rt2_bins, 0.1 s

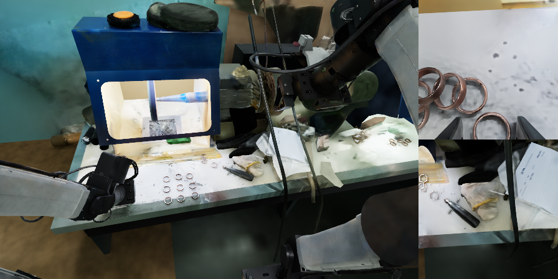R 277 -288 323, 48 2 -88, 1 -100 -1, 98. L 298 165 14, 64 3 -77, 4 -100 -1, 36. Camera -84 -3 569, 72 -17 -68, -16 -98 8

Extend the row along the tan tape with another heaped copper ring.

0 128 128 128 128 128 128 0 128 129 128 128 128 129 160
